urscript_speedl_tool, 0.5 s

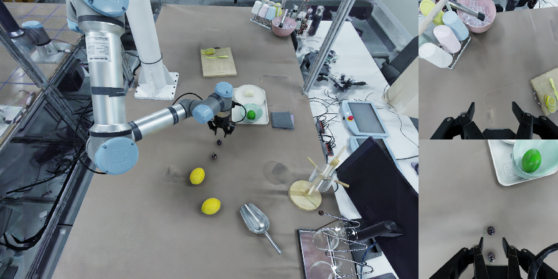R 59 913 672, 0 100 1, 95 0 -31, 49. L 218 778 1875, 7 99 -13, -28 -11 -95, 88. Camera 1005, 0 82 57, 100 0 0

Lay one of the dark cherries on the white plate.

speedl(in_tool([0.003, -0.005, 0.068, 0.00, 0.00, -0.05]), a=5) # right
rq_move(110) # right
speedl(in_tool([0.000, 0.000, 0.000, 0.00, 0.00, 0.00]), a=5) # left
rq_move(0) # left
